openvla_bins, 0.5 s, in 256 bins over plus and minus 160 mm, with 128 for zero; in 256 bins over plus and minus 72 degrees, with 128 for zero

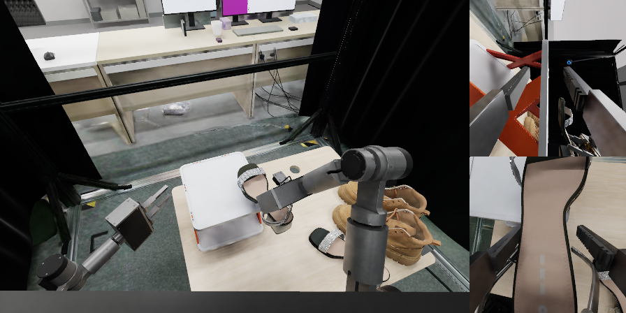R 96 122 619, -30 35 88, 87 -28 41, 64. L -224 119 724, 54 -60 59, 1 -70 -72, 40. Base. Camera 779, 1 -69 -72

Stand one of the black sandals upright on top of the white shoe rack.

28 102 154 127 131 131 66 128 128 128 128 128 128 112 128 128 128
